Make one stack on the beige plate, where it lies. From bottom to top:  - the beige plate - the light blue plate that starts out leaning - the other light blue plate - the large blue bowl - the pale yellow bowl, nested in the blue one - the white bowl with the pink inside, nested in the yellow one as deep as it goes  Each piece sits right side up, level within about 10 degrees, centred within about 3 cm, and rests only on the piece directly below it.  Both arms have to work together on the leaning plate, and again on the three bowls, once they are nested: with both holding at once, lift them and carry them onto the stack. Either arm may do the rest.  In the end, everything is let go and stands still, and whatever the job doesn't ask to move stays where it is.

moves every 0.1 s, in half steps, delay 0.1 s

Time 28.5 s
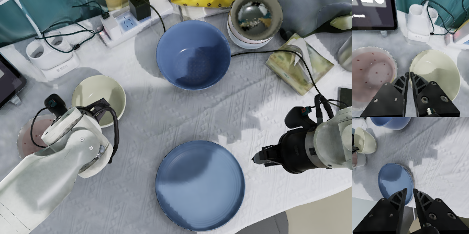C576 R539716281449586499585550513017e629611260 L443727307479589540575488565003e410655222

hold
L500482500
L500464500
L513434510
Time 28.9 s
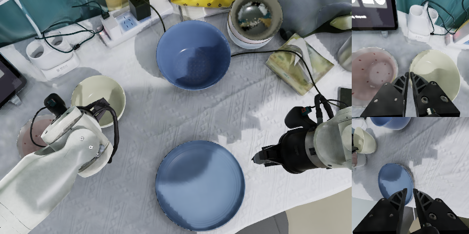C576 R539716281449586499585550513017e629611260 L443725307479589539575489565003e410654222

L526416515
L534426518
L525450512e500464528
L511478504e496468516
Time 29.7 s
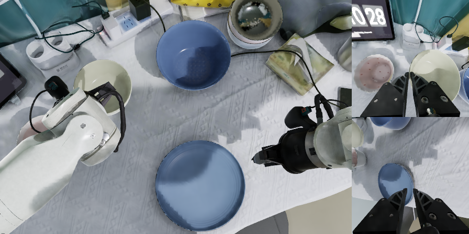C576 R539716281449586499585550513017e629611260 L448709310479589540575489565003e410647229

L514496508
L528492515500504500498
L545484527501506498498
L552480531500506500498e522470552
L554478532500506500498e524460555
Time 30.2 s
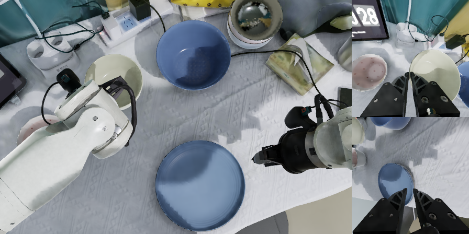C576 R539716281449586499585550513017e629611260 L456707313481590540577488563003e413647234

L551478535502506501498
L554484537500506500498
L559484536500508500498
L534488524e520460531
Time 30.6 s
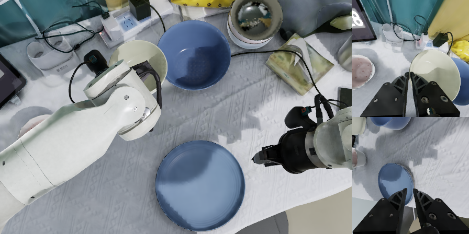C576 R539716281449586499585550513017e629611260 L468704320483589541580488558003e419642244

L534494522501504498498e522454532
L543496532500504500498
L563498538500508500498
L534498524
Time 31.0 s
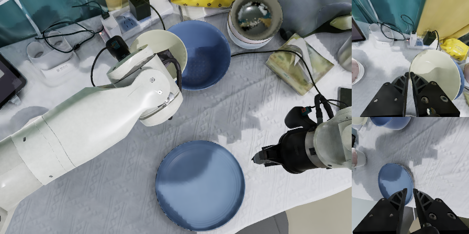C576 R539716281449586499585550513017e629611260 L478702326486590542583487555003e426636252

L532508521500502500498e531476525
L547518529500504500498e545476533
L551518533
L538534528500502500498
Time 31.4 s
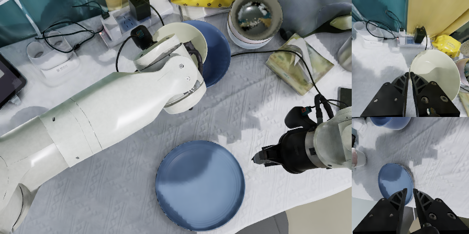C576 R539716281449586499585550513017e629611260 L488704331488590543585487552003e434634258

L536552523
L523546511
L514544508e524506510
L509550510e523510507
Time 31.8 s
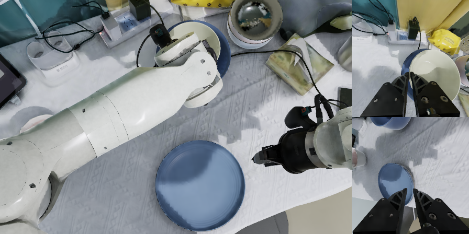C576 R539716281449586499585550513017e629611260 L495713335489590543585487551003e442638262

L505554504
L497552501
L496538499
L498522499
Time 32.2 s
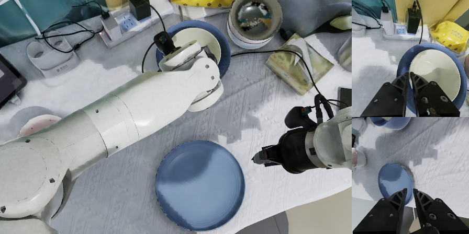C576 R539716281449586499585550513017e629611260 L495723336488590543585487551003e446641262

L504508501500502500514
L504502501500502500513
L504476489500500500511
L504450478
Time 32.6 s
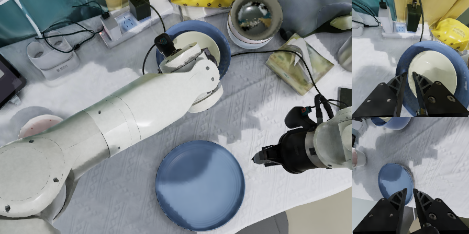C576 R539716281449586499585550513017e629611260 L496724336488590543585487551014e446641262

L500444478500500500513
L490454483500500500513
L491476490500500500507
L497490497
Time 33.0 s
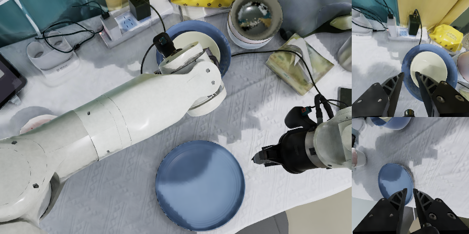C576 R539716281449586499585550513017e629611260 L495714332488590543585487551027e442637262

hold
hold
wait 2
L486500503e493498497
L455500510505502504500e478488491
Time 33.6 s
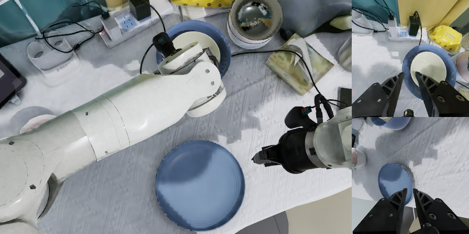C576 R539716281449586499585550513017e629611260 L495714332488590543585487551028e441636261

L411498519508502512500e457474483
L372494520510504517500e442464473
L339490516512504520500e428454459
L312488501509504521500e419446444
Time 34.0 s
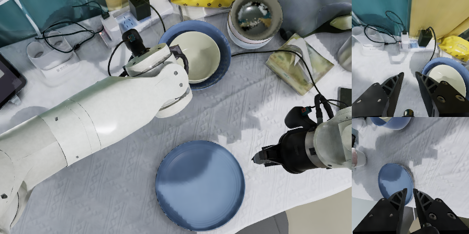C576 R539716281449586499585550513017e629611260 L474713335482585549587491548028e431630256

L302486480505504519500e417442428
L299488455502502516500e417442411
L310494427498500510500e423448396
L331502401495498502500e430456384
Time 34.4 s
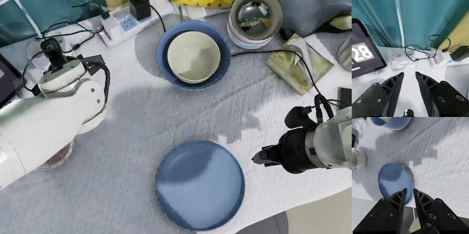C576 R539716281449586499585550513017e629611260 L433710330473581552588500547028e414619240

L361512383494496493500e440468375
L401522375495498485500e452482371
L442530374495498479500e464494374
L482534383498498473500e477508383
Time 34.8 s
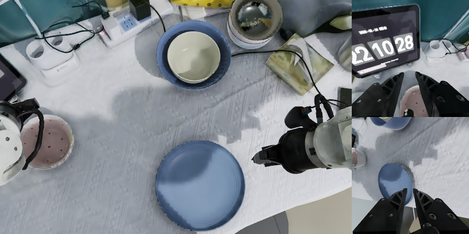C576 R539716281449586499585550513017e629611260 L406714303478585549587494549028e402614212

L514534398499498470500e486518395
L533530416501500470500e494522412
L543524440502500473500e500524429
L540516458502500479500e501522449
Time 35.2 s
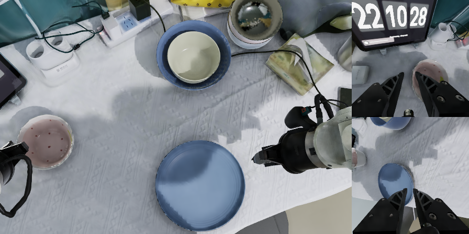C576 R539716281449586499585550513017e629611260 L410720287494587549584478550028e400617195

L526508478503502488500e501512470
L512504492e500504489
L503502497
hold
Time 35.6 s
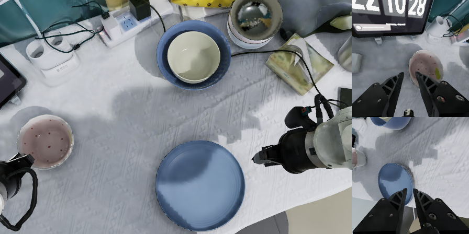C576 R539716281449586499585550513017e629611260 L414721283501587550582471549028e400619189

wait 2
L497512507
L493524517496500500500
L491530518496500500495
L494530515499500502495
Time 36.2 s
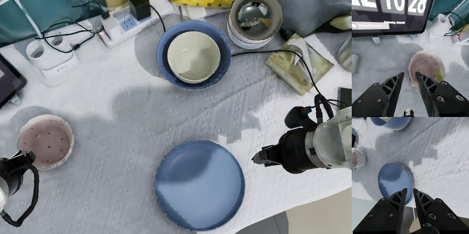C576 R539716281449586499585550513017e629611260 L414724285501587549582471549027e400617194

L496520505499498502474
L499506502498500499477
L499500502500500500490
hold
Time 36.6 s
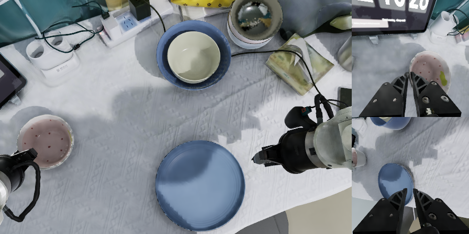C576 R539716281449586499585550513017e629611260 L413727286501587549582472549005e400617199

hold
hold
L500486500
L500470500
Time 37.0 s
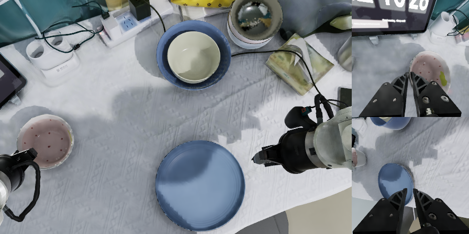C576 R539716281449586499585550513017e629611260 L413726286501587549582472550005e400617198

L513438511
L527418519
L530430523
L523452518
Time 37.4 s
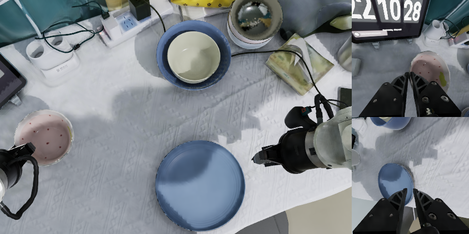C576 R539716281449586499585550513017e629611260 L416715287500588548582472550005e400615194

L510478508
L504488506
L501496503
L501496503
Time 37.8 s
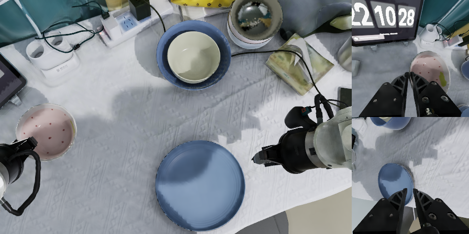C576 R539716281449586499585550513017e629611260 L418711289501587549582472549005e400614194

hold
L501498503
L499496502
L499498502
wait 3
L515496512500502500497
L528492522500504500497
L545488533501506498497
L556488537501508498497
L561486541500510500497
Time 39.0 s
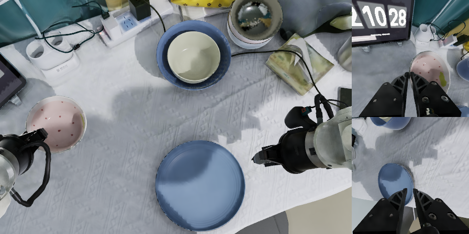C576 R539716281449586499585550513017e629611260 L425709294503587549583471547005e401611200

L536492523
L534492524500504500497
L548490532500504500497
L560484543503508499497
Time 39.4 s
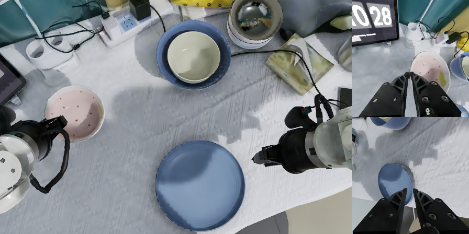C576 R539716281449586499585550513017e629611260 L434707300505587548585471544005e403608210

L538492528
L538490528500506500497
L548488536500508500497
L560484545500508500497
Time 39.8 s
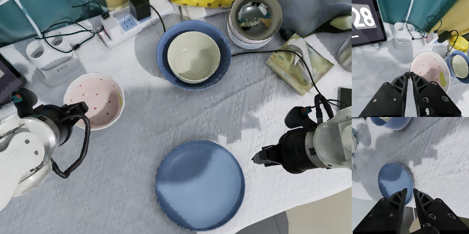C576 R539716281449586499585550513017e629611260 L444705306508587548587470539005e406605219

L538492530
L539492531503506499497
L548494536501506498497
L562490544501508498497
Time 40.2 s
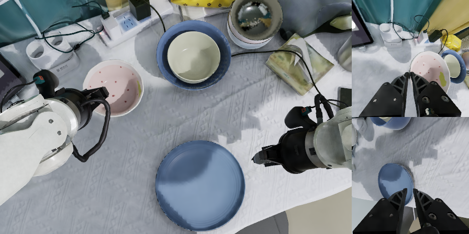C576 R539716281449586499585550513017e629611260 L454703313510587548589470535005e410604228

L538494530
L538498530502506501497e513516531
L548500536500506500497e519522540
L563498542501508498497
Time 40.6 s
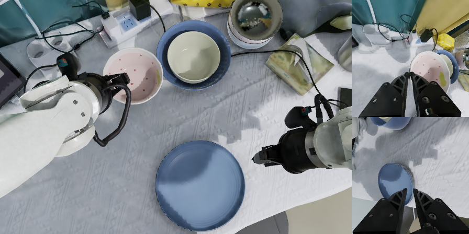C576 R539716281449586499585550513017e629611260 L464703320513587548590470531005e414605236

L539500531
L539500531500506500497
L552500538500508500497
L562498544501508498497e531528540
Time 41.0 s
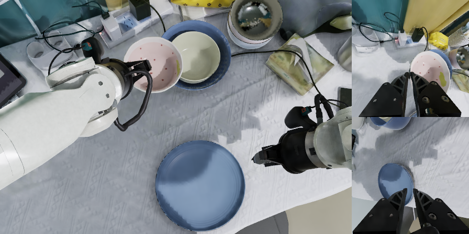C576 R539716281449586499585550513017e629611260 L474703326515587547591469527005e420608244

L539498531e516530526
L538508530501504498497
L550516537500508500497
L559520541501508498497
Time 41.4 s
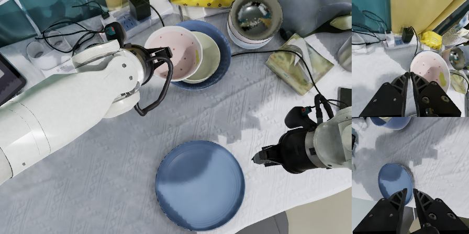C576 R539716281449586499585550513017e629611260 L484704333518587546592469522005e426613251

L542530534503504499497e531542530
L527540524e522546521
L520540514498502499497
L515522512
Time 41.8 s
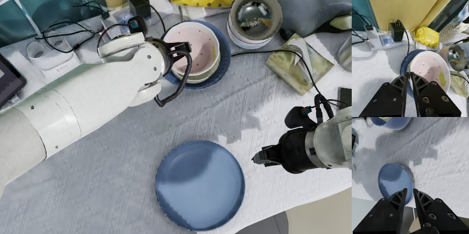C576 R539716281449586499585550513017e629611260 L492711339520586546593468519005e432619257

L505520509
L501524503
L502524501
L501516503
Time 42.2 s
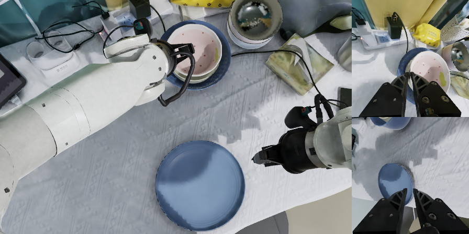C576 R539716281449586499585550513017e629611260 L494715340521586546593468518005e434623259

L501512503
L499512502
L501512503
L502510501
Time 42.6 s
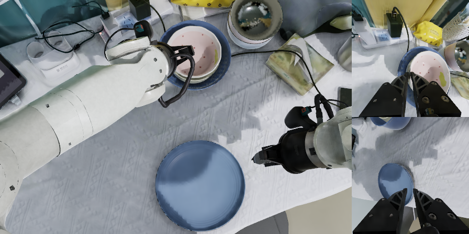C576 R539716281449586499585550513017e629611260 L494718340521586546593468518005e435624259

L502510501
L502504501500500500515
L502500501500500500515
L501498503500500500511
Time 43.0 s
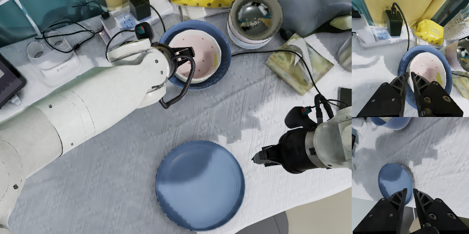C576 R539716281449586499585550513017e629611260 L494719340521586546593468518012e436625260

hold
hold
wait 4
L495486491
L491470484498504499500
